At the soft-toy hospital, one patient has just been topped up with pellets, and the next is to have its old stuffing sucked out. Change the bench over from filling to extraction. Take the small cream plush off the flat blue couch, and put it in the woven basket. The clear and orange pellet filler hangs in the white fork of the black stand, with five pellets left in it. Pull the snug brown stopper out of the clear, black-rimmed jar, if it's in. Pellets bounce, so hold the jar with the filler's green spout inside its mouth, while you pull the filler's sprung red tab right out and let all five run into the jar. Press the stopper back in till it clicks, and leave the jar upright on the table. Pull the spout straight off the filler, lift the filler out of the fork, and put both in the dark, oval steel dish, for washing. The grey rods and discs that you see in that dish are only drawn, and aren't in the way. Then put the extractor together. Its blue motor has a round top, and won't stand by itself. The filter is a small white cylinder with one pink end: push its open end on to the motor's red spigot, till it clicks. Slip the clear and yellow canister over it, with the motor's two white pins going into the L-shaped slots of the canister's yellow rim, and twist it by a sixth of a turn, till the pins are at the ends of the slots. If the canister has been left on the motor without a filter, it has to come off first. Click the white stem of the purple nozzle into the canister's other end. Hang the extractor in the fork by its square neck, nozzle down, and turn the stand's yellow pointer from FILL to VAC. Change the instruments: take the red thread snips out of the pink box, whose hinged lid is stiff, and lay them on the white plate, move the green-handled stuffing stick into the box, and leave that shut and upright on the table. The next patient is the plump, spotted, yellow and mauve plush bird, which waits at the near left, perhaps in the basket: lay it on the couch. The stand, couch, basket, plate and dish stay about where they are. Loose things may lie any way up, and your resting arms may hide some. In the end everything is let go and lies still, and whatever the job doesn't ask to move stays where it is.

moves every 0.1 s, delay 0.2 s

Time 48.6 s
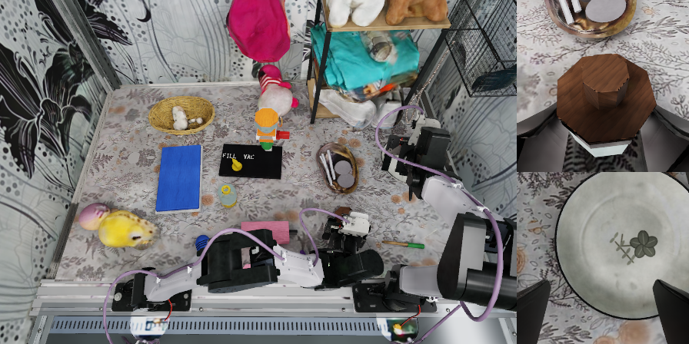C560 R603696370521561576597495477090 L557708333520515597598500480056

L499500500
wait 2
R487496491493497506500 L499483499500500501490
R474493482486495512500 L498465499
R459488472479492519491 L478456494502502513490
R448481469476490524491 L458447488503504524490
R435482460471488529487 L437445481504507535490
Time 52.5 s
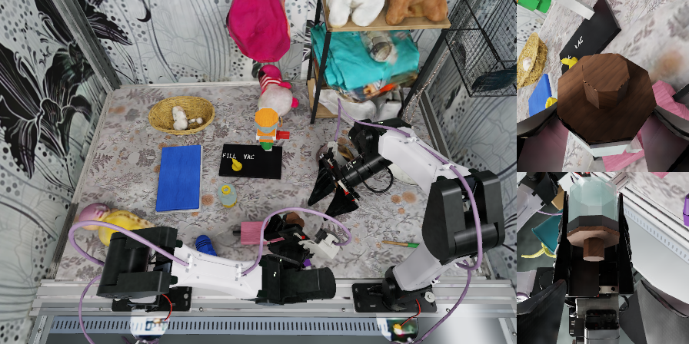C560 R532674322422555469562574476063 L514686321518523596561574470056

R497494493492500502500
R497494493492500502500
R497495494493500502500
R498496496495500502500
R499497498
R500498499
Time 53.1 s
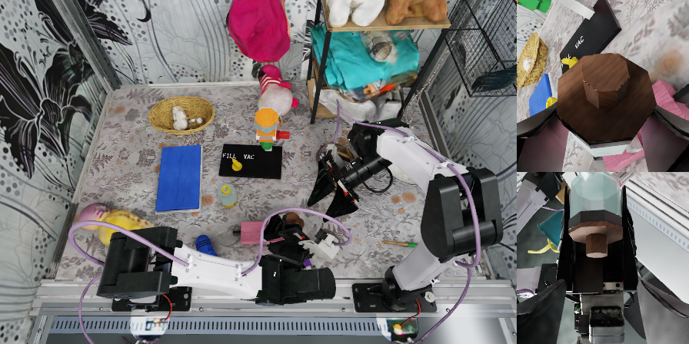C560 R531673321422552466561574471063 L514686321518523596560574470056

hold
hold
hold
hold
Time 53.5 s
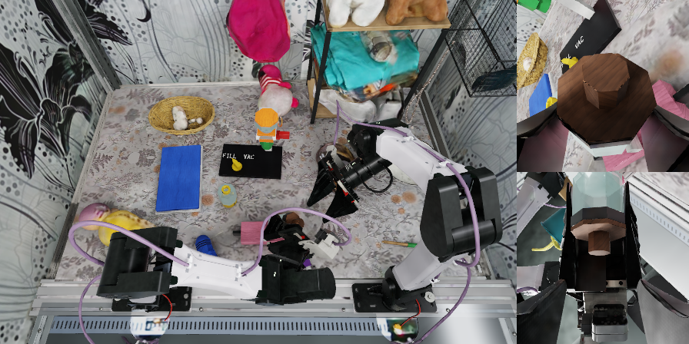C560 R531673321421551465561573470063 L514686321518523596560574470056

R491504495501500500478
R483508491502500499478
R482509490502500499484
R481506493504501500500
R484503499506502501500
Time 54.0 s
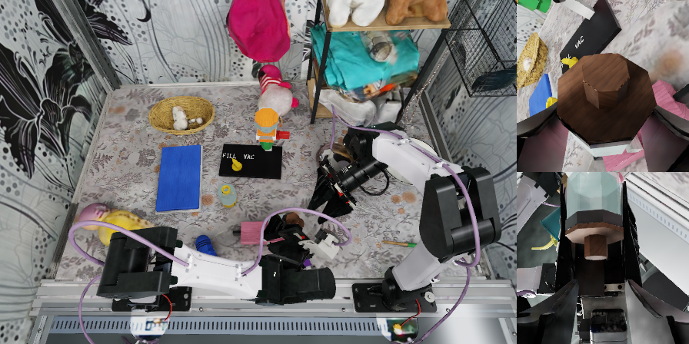C560 R528676317423551461563571469041 L514686321518523596560574470056

R486503501505503501500
R487502502505502501500
R489502502504503502500
R489501502505502502500
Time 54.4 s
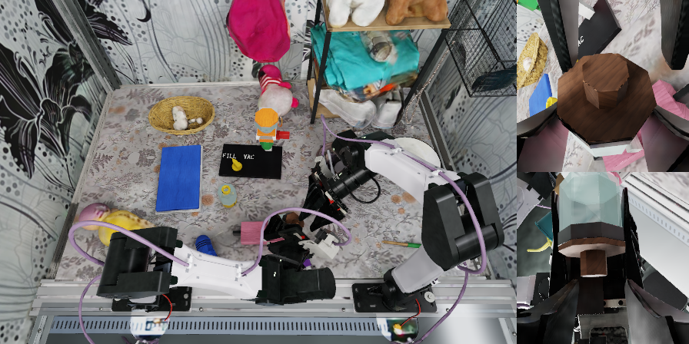C560 R525677315423552462563571470041 L514686321518523596560574470056

R490501501505502502500
R489500502505502502500
R490500501505502502500
R491500502504502502500
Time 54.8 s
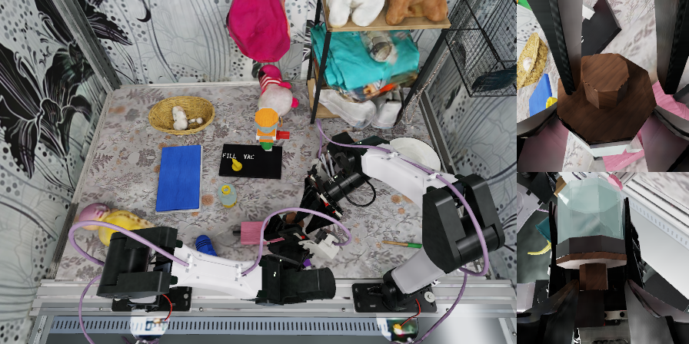C560 R522679314423552462563571469041 L514686321518523596560574470056

R494498503504501502500
R495496504505501502500
R497496504505501502500
R497496504505501502500
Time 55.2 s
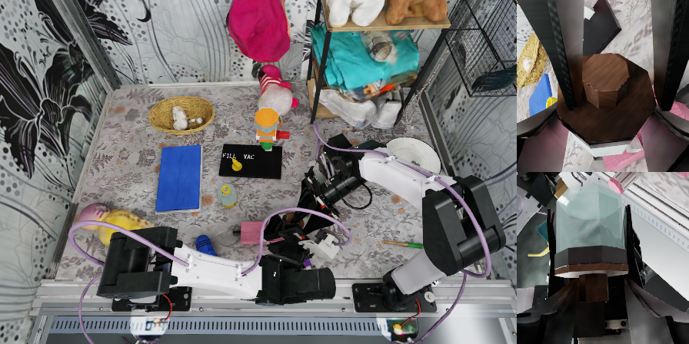C560 R520680314423552463563571469041 L514686321518523596560574470056

R497496503504501502500
R497496503504501502500
R498496503504501502500
R498496503504501502500
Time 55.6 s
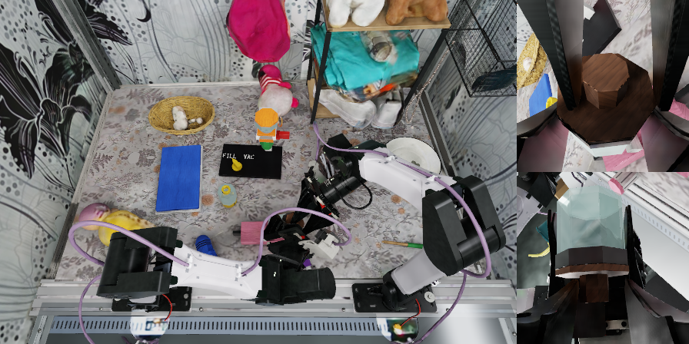C560 R520680314423552463563571469041 L514686321518523596560574470056

R498496503504501502500
R498496503505501502500
R498496503505501502500
R498496503504501502500
R498496502504501502500
R498496502504501502500
R498496502504501502500
R498496503504501502500
R498496503504501502500
R498496502504501502500
R498497502503500501500
R499497502503500501500
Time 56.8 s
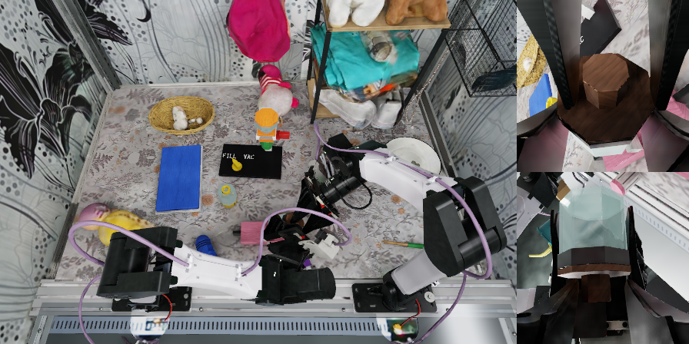C560 R520680314423552464562572469041 L514686321518523596560574470056

R499497502503500501500
R498497502503500501500
R498497502504500501500
R498497502504500501500
R498497503504500501500
R499497503503500501500
R499497503503501501500
R499497503504501501500
R498497503504500501500
R499497503503500501500
R499497502503500501500
R499498503503500501500
R499498503504500501500
R499498503504500501500
R499498503504500501500
R499498503504500501500
R499498503504500501500
R499498503503500501500
R499498502
R499499502
R499499502
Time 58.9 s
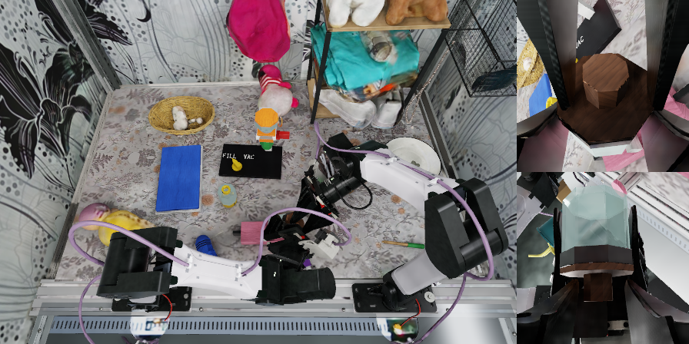C560 R520679314422552464562572470041 L514686321518523596560574470056

R499499501501500500460
R499499501501500500460
R499499501501500500474
R500500502502500499479
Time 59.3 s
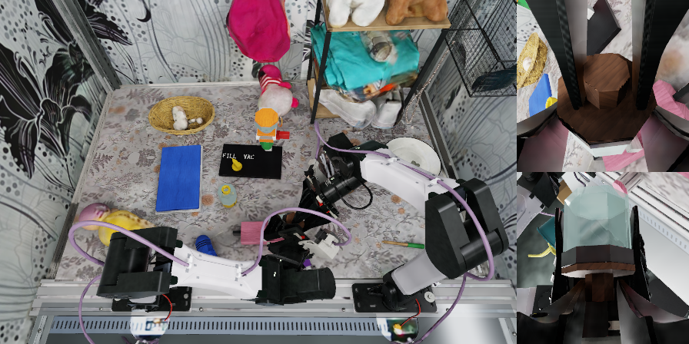C560 R520679314422551465562573470025 L514686321518523595560574470056

R500500501501500499479
R500500501501500499479
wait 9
R500500502
R500500502
R500500502
R500500502
R500499501500501500490 L497503501500499502490
R501497500 L495505502500499504490
R501495499498501501490 L492508502500499506490
R502493497497501502490 L490510502500499509490
R502494497505494500490 L490510501500500509490
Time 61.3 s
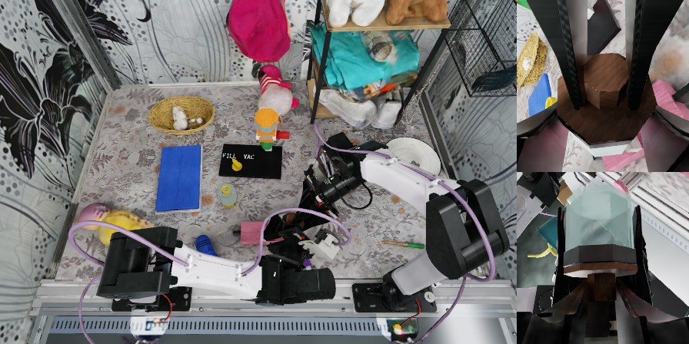C560 R520679314422552465562573470022 L514686321518523596561574471056

R503495497512488498490 L490510501500500509490
R504495496519482497490 L491510501500500508490
R505498495521479496490 L492512501499500509490
R505500495503493499490 L493514500498501509490
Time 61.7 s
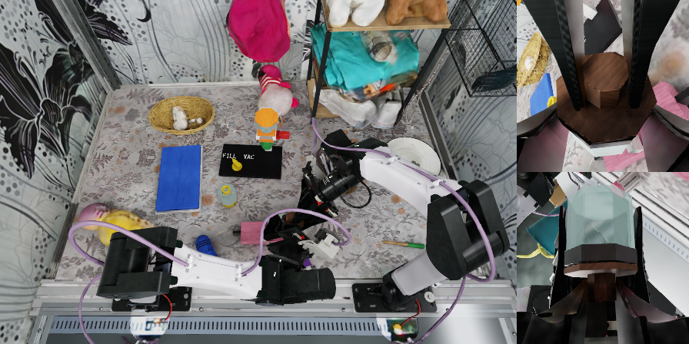C560 R519678314425556465564574481022 L514686321517521596561574473056

R504500496487507503490 L494515500497502508490
R503501497472519506490 L497514499497502506490
R502500497464526508490 L498512499497502505490
R499495500462530510490 L500510499497502505490
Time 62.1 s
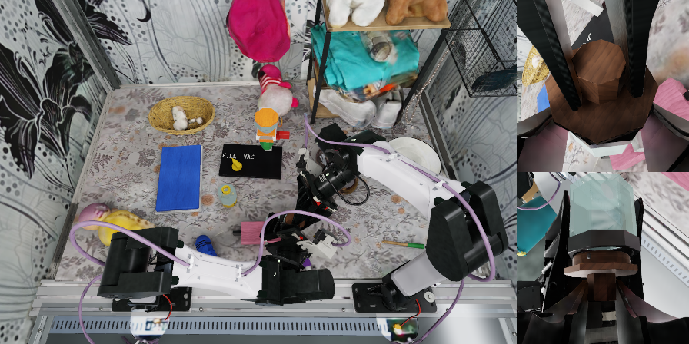C560 R520677314429561464567574492022 L512686322515521597559577474056

R496490502463531513490 L500510499497502504490
R495489501479516510490 L500510499497502504490
R496490501495501506490 L501509500497502504490
R497491501508488502490 L501509500497502503490
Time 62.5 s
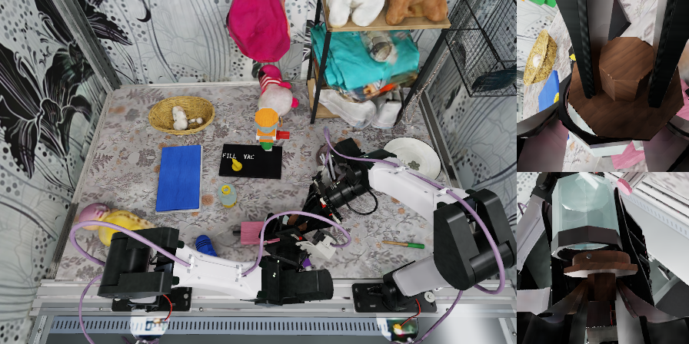C560 R521679313416546471554567449022 L511687321515521597558577474056

R499494500516481500490 L501509500497502503490
R501500495512484499490 L501509499497502503490
R504505492505489498490 L501509500497502503490
R505508491499495498490 L501509500497502503490
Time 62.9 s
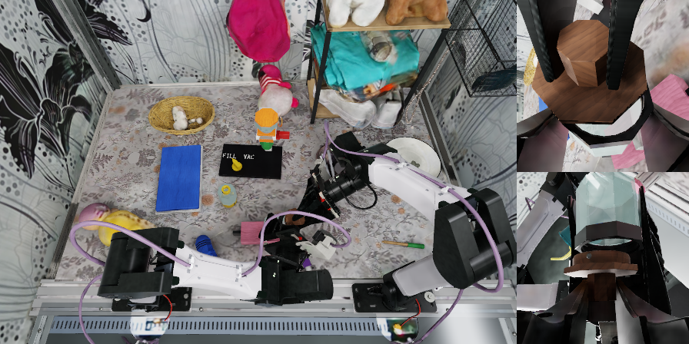C560 R519675316419549469558574467022 L511687321515521597558577474056

R503506494497497499490 L501509500497502503490
R502505496497498500490 L501509500497502503490
R501504497496499500490 L501509500497502503490
R501504497496499500490 L501509500497502503490
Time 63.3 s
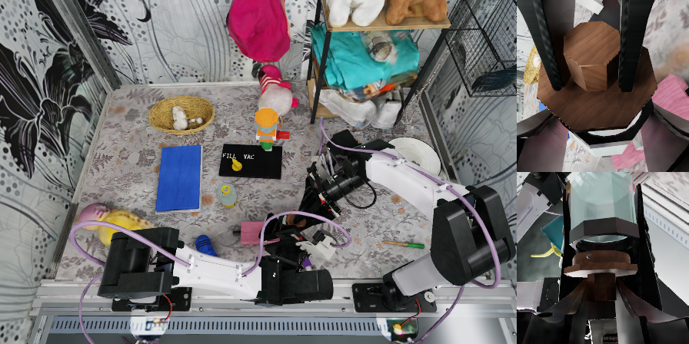C560 R520676314421551467560574471022 L511687321515521597558577474056

R500504497496499500490 L501508499497502503490
R500504497496499500490 L501506500497501502490
R500504497496499500490 L501504500
R500504497496499500490 L501503500
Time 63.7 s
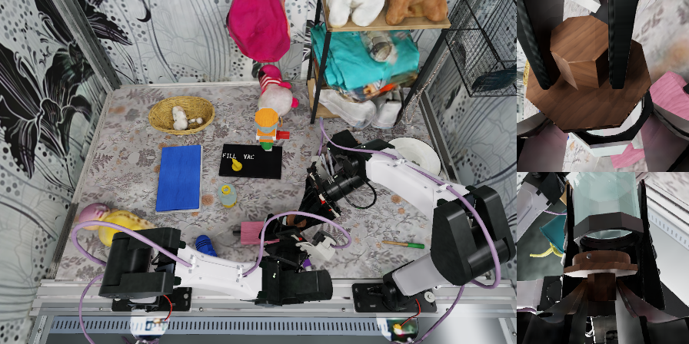C560 R520676314421551467560574471022 L511688321516522596556578473056

R500504497496499500490 L501503500
R500503497496499500490 L501502500
R501501497497499500490 L502502500
R501499498 L502501500
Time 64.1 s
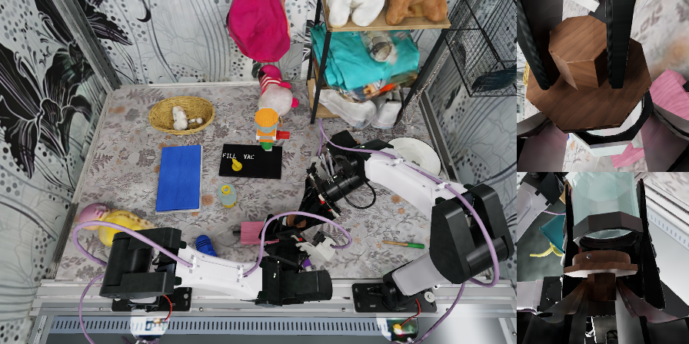C560 R520677314421551466561574470022 L511688321516523596555579472056

R500498498 L502501500
L502501500
L502501500
L502501500
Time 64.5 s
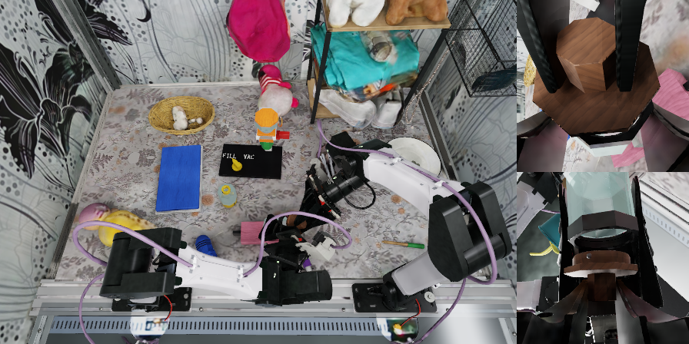C560 R521677313422551465561573469022 L511689321516523596555579472056

L502501500
L502500501
L503499501
L503498501
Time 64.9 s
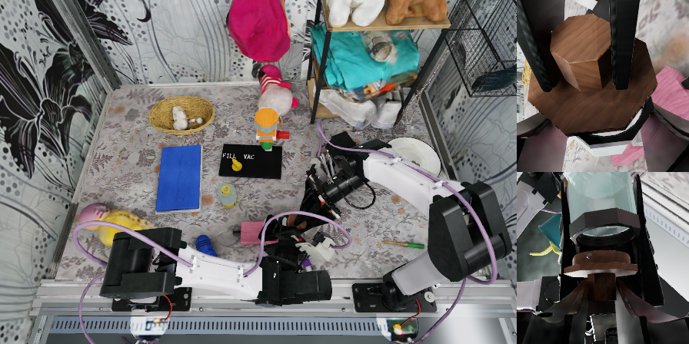C560 R521677313422551465561573469022 L511689321516524596554579471056

L503497500
L503497500
L503496500
L503496500
L503496500
L503496500
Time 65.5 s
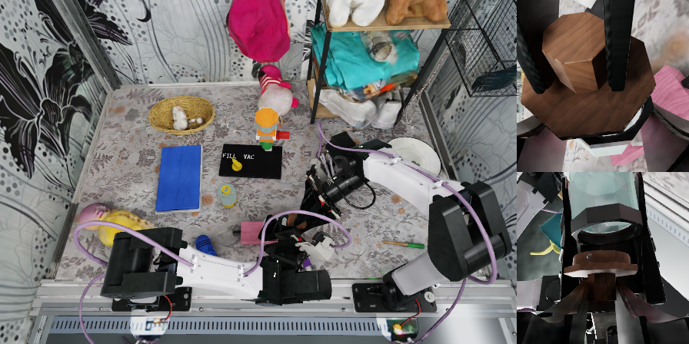C560 R521677313422551464561573469022 L511690321516525596554579471056

L503496500
L503496500
L503496500
R509498506499502499490 L503496500
R517496512499503498490 L503497500
R524505515494512492490 L502498500
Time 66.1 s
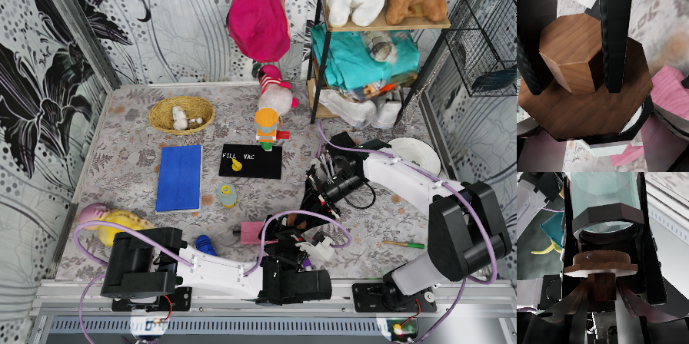C560 R521677313421550464561573469022 L511690321516525596554579471056

R528515515489520485490
R530528510484526478490
R531537506480530472490
R531541508480533470490
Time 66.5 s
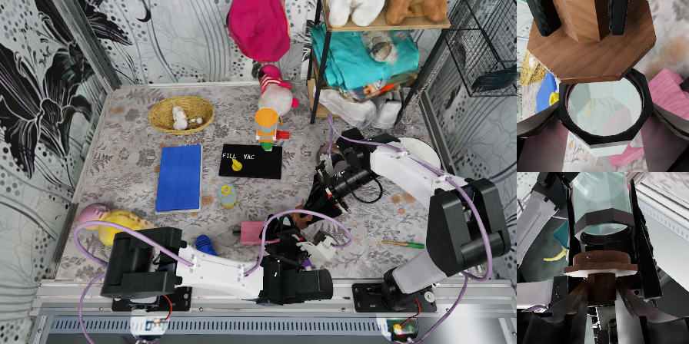C560 R525677318420552469560568459022 L512689321516525596555578471056

R532542512481535468490
R532544514480536468490
R533545514480537467490
R533545513480537468490
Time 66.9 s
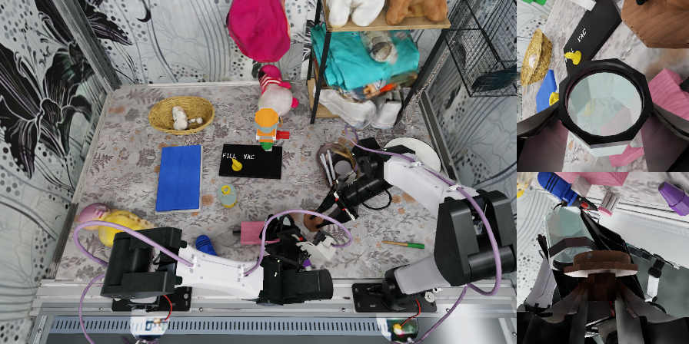C560 R533686319427565478558542430022 L512689321516525596555578471056

R534544512481536468490
R530545510485530473490
R526546508489525477490
R520545505493517483490
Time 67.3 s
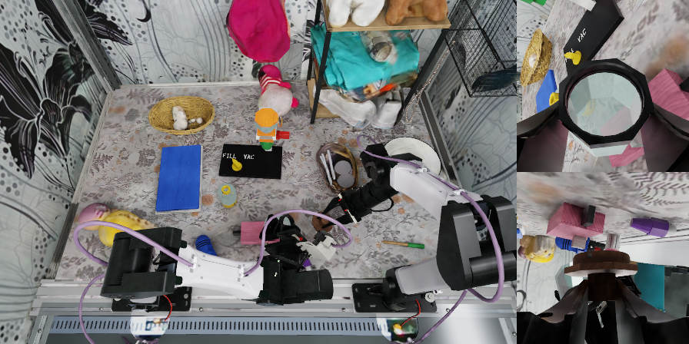C560 R540697323442580485539510408022 L512689321516525596555578471056

R515543504495512488490
R512537504498508491490
R511532503499506493490
R511523502501505494490
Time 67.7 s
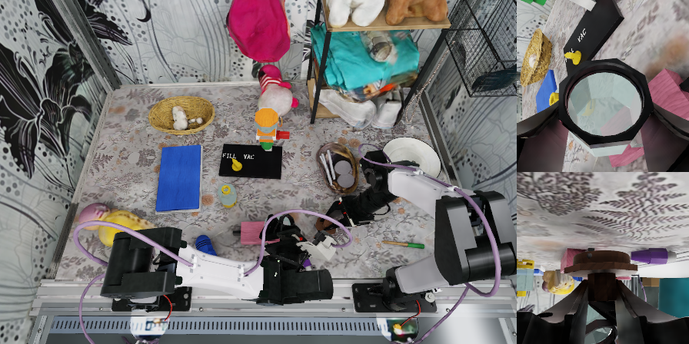C560 R542706324448584485529501404022 L512689321516525596555578471056

R510517501500504494490
R511514500500504494490
R511513499499504494490
R511512498499504494490
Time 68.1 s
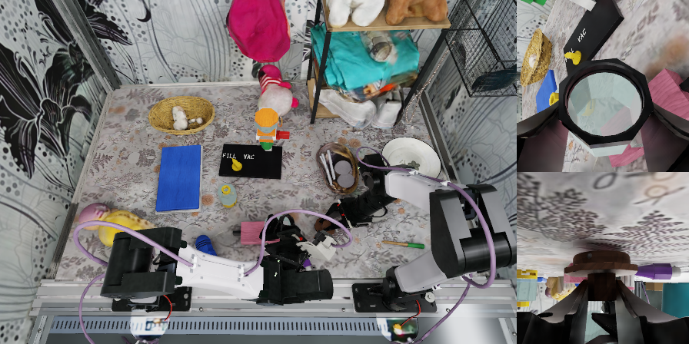C560 R542709325448584487529503404022 L512689321516525596555578471056

R511512497498504494490
R511512497498504494490
R511512497498504494490
R511512497498504494490
R511512497498504494490
R511512497498504494490
R510511497498504494490
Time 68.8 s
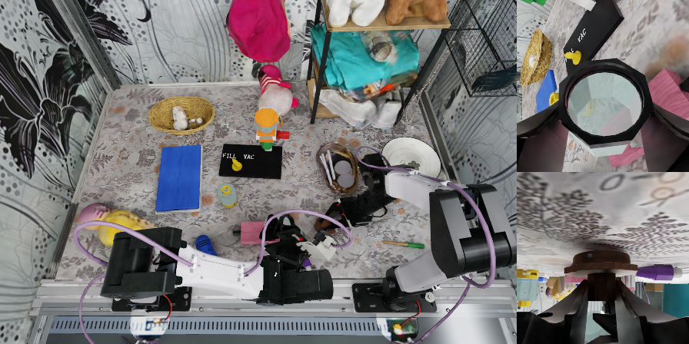C560 R543709325448585487528503404022 L512689321516525596555578471056

R506507497499502496490
R505506497499501497490
R505506497500500497490
R504506497500500497490
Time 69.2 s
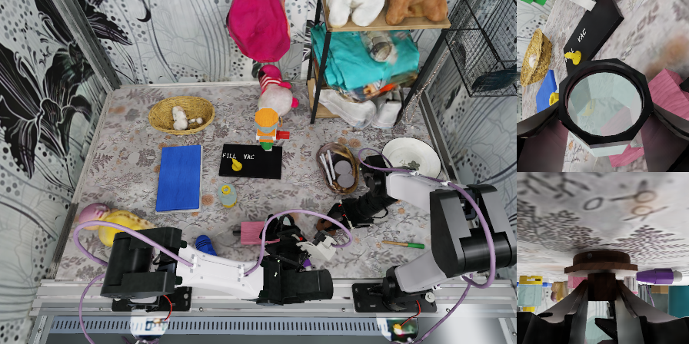C560 R544710325449585488525501403022 L512689321516525596555578471056

R504506497500500496490
R504506497500500496490
R505506497500500496490
R505506497500500497490
R504506497500499497490
R504506497500499497490
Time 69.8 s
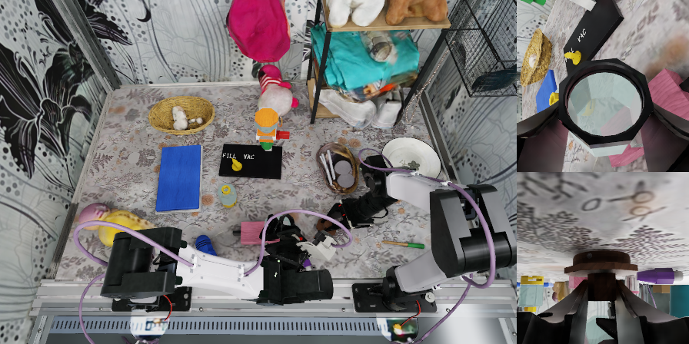C560 R544710325449585488524501403022 L512689321516525596555578471056

R504506497500499496490
R504506497500499496490
R505506497500499497490
R505506497500499497490
R504506497500499497490
R504506497500499496490
R504506497500499496490
R505506497500499497490
R505506497500499497490
R504506497500499497490
R504506497500499496490
R504506497500499496490
R504506497500499497490
R505506497500499496490
R504506497500499497490
R504506497500499497490
R504506497500499497526 L500496500502503496490
R504506497500499496526 L500492500503506493490
R504506497500499497524 L499490501504507488490
R502502498 L497487501504508485490
R501501499 L507488508501504474490
R501501499 L516493514498500466490
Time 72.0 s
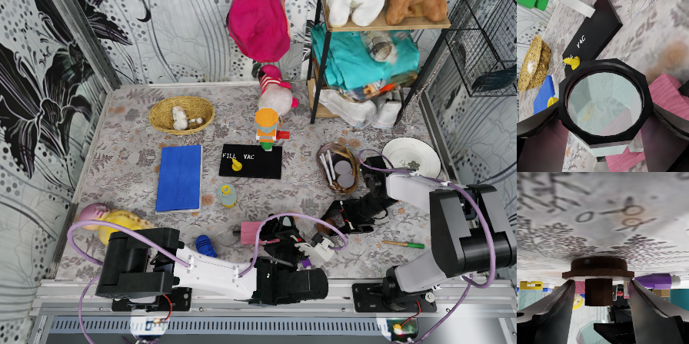C560 R545712324451586488525500403047 L512689322521521596557577471056

R506487500 L521501522495496458490
R511473501 L523510526493494454490
R512460507506494500500 L517518535492495454490
R509449514514487501500 L512518543493496454490
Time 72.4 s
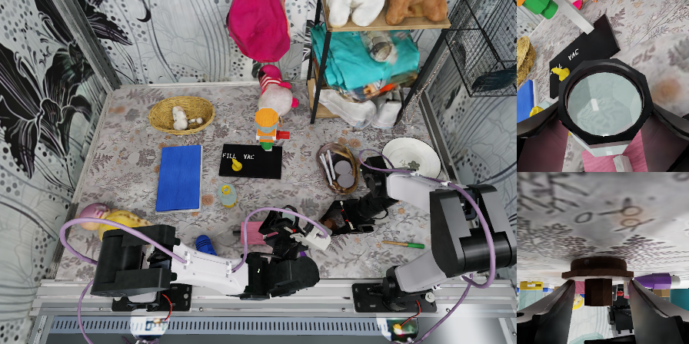C560 R546711324452587487524499403047 L515685327522513597578557475056

R500450520523477502500 L497512555496498461490
R495456521528469502500 L484510561498500469490
R491462522532465502500 L475510562500503477490
R489464524535462502500 L475509562501505480490
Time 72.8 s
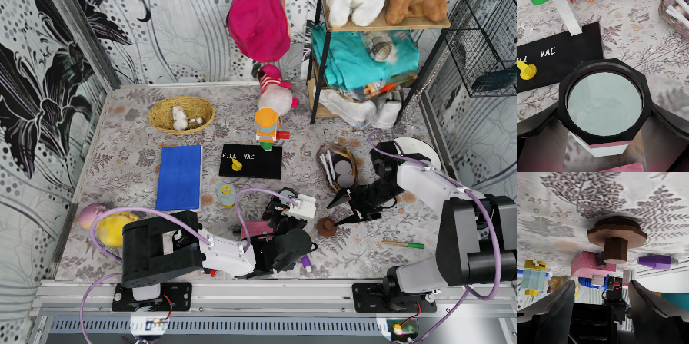C560 R548699331452588495536514408047 L513691345513510599597521485056

R486465525537461503506 L482507556502507483490
R485464528538460503506 L487506551503509485490
R485463530539460504506 L499503542502510489490
R483463532540459504500 L509500536502511491490
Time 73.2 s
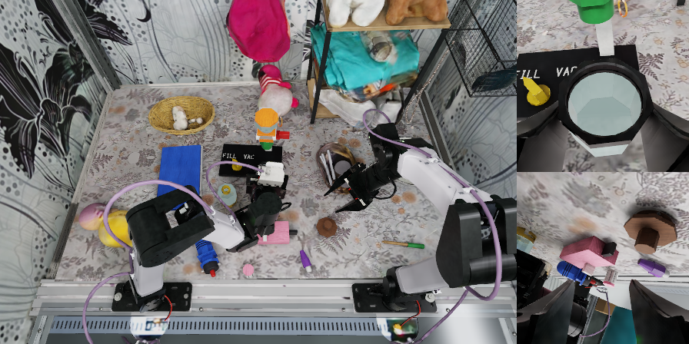C560 R546691337451587506562539432052 L501694367507507600599508493056

R482463533541458505500 L519495533502511492490
R481463533541458505500 L525489534503511492490
R480462534542458506505 L522490523502510493490
R479460534543458506505 L517493511501509495490
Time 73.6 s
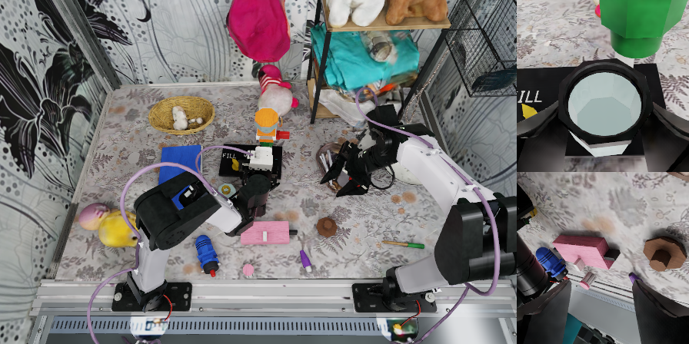C560 R544684345447584514577554467054 L499696377508507599600505492056

R478460534543457507505 L513498501500509497490
R477458534544457507500 L513499498500508497490
R477458534544456507500 L512498498500508497490
R477458533544456507500 L511498498500507497490
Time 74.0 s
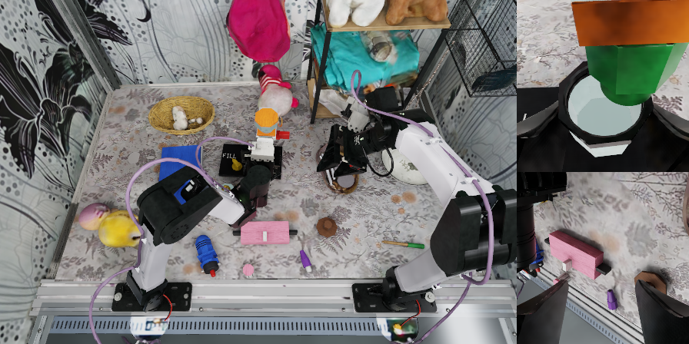C560 R541676355438575521578559520060 L501695382510505599599502490056

R476457531544456507500 L511498498500507497490
R477457528543456507500 L511498498500507497490
R477458524542456507500 L511498498500507497490
R477458523542456507500 L511498498500507497490
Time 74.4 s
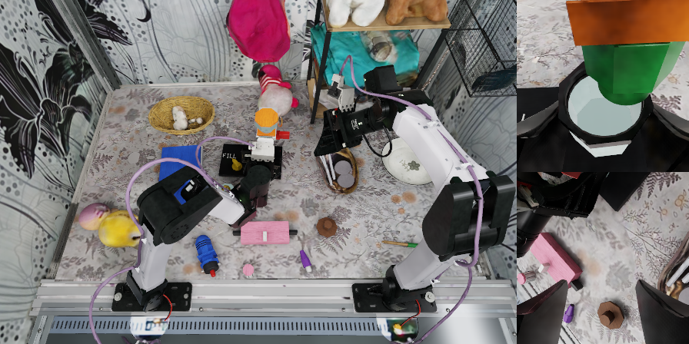C560 R538668366428565522561545565060 L501695382510505599599502490056

R476461520540457507500 L511498498500507497490
R475464518538458507500 L511498498500507497490
R469481509529468506500 L509498498500506497490
R463498501520477506500 L507497499501504498490
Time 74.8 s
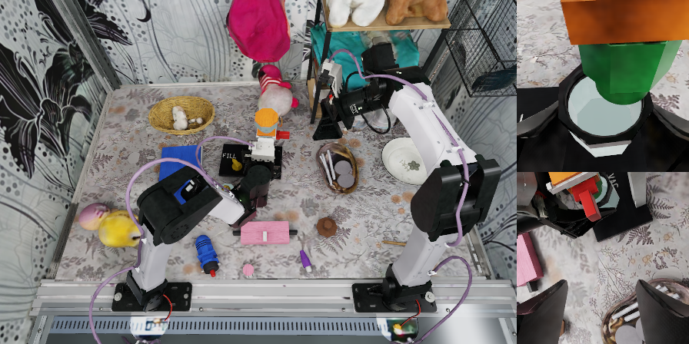C560 R534660376420557515530518594060 L502695382513506599599502487056

R468501493511485506500 L504497499501502498490
R475496495508490506500 L502497499
R485485500508493506500 L501497499
R489484501507495506500 L501497499
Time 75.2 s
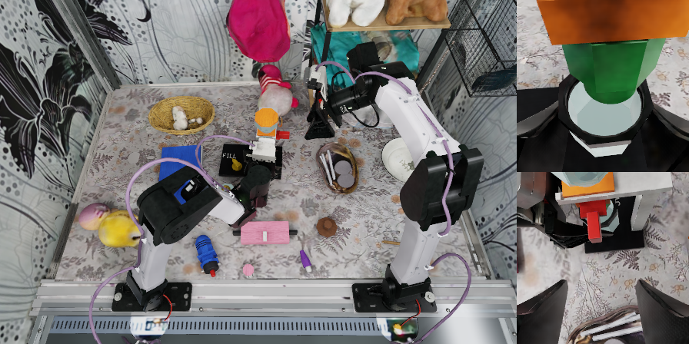C560 R528664376418556508515508599060 L503695382515506599599501485056

R490485499506495506500 L501497500
R490485499506495506500 L501497499
R490485499506495506500 L501497499
R490485498506495506500 L501497500
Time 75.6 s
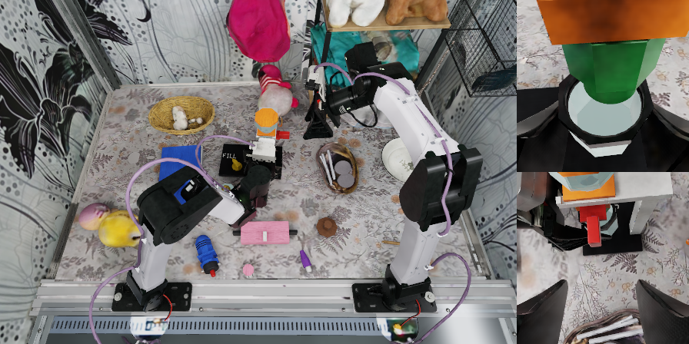C560 R527663377417556508514506599060 L503695382515506599599501485056

R490485498505495506500 L501497500
R490485498505495506500 L501497499
R490485498505495506500 L501497499
R490485498505495506500 L501497499
R490485498505495506500 L501497500
R481494497505495506475 L501494499
R474502497505495505475 L501491499
R474506497505496504482 L501490499
R475506496504498503500 L501487499
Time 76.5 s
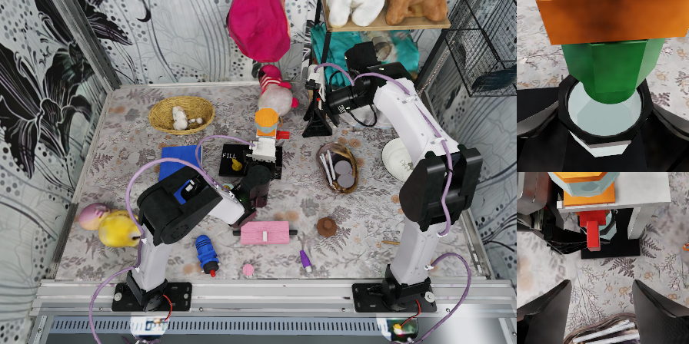C560 R526663377416554508512504599045 L503695382515506599599501485056

R480502499504500503500 L501485498
R484499500504501502500 L501482499
R486496501504501502500 L501478499
R489495501505501501500 L501475499502501497490
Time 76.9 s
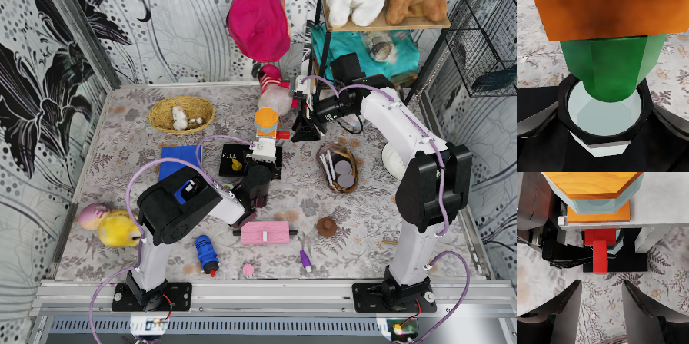C560 R519670376415552505508504600036 L503696382515507599599502485056

R491496501504501501500 L502474499502501497490
R492497500503501500500 L501478499502501497490
R492497500503502500500 L501482500502501498490
R491499500503502500500 L501485500
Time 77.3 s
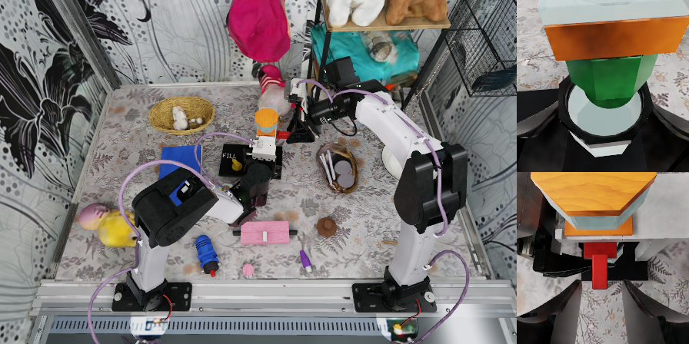C560 R516671376414551505508503600036 L503693382516507598599501484056

R493500500 L501485500
R496496500502502500500 L500485500
R498493501503502500500 L500485500
R499493500503501499500 L500485500502500498490
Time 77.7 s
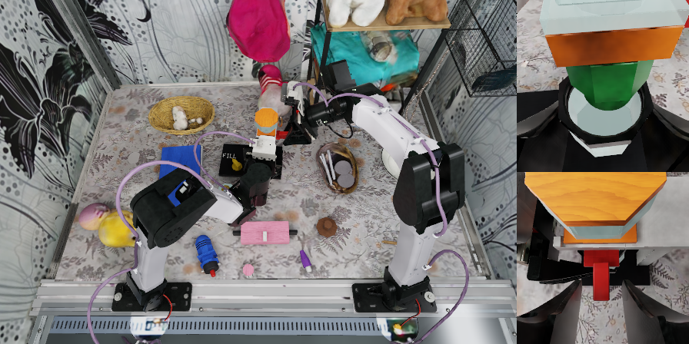C560 R514673376414551505508503600036 L503693381516507598599501484056

R499493500 L500485500502500498490
R499493499 L500485500502500498490
R499493499 L500484500502500498490
R499493499 L500484500502500498490
R499493499 L500485500502500498490
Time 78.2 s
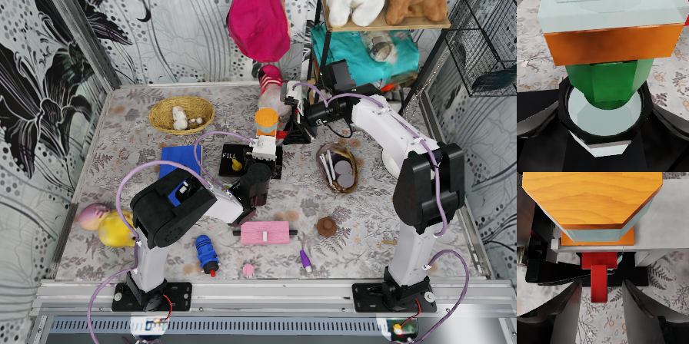C560 R514673376414551506508502600036 L503693381516508598599501483056

R499493499 L500487501502500498490
R499493499 L500489500
R499493499 L500489501
R500492499 L500489500
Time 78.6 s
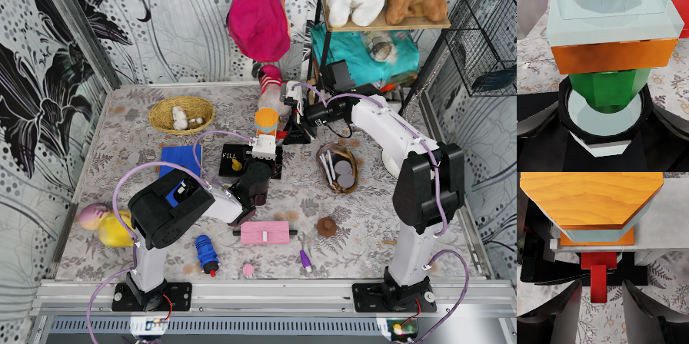C560 R514673376415552506508502600036 L503692381516507598599501483056

R500492499 L500489500
R500492499 L500490500
R499493499 L500490500
R499494499 L500490500
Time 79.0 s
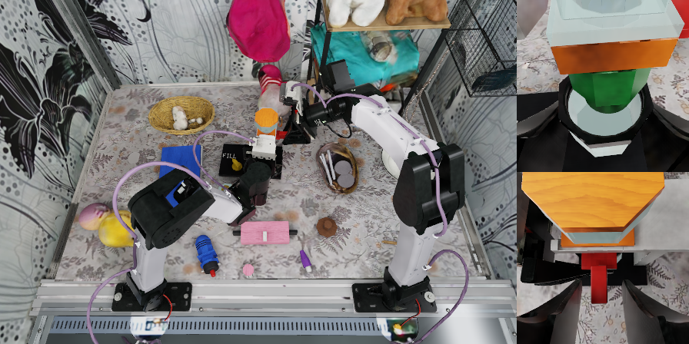C560 R514673376415552507509501600036 L503692381516507598599501483056

R499495499 L500489500
R499494499 L500490500
R500494499 L500490500
R500494499 L500491500
R500494499 L500492500
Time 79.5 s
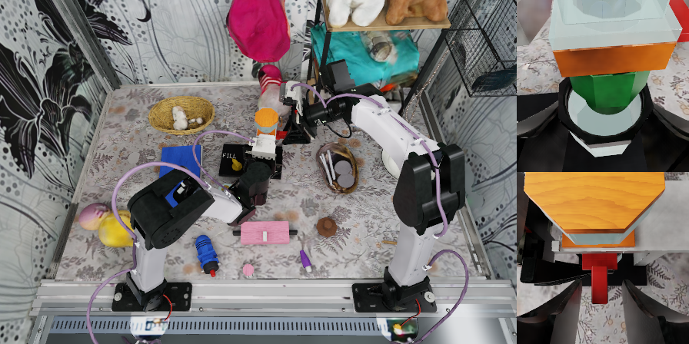C560 R514673376415552507509501600036 L503691381516506598599501483056

R500494499 L500492500
R500494499 L500492501
R500495499 L500492500
R500496500 L500492500
R499499500 L500492501
L500492501
